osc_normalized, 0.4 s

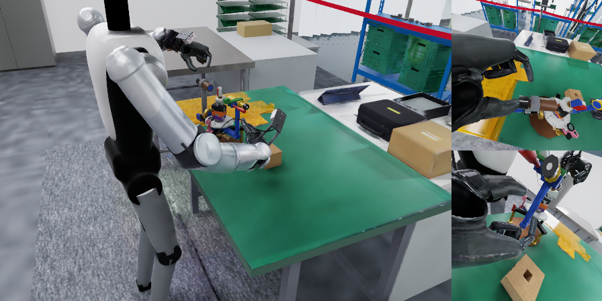R 431 -135 177, -23 92 32, 66 38 -64, 45, tips 78 128 72, 41 140 146, 26 100 68, 2 107 72, -20 113 68. L 390 183 307, -1 -66 -75, -89 35 -29, 42, tips 54 -121 97, 5 -138 150, -8 -97 68, -29 -99 69, -49 -97 67. Camera -161 -1176 768, 38 77 -51, 90 -44 0

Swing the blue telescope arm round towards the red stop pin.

[-0.021, 0.112, 0.031, -0.017, -0.010, 0.033, 0.03, 0.000, 0.000, 0.000, 0.000, 0.000, 0.000, 0.000, 0.000, 0.000, 0.000, 0.000, 0.000, 0.000, 0.000, 0.000, 0.020, 0.184, -0.171, -0.069, 0.102, 0.119, 0.06, 0.000, 0.000, 0.000, 0.000, 0.000, 0.000, 0.000, 0.000, 0.000, 0.000, 0.000, 0.000, 0.000, 0.000, 0.000]
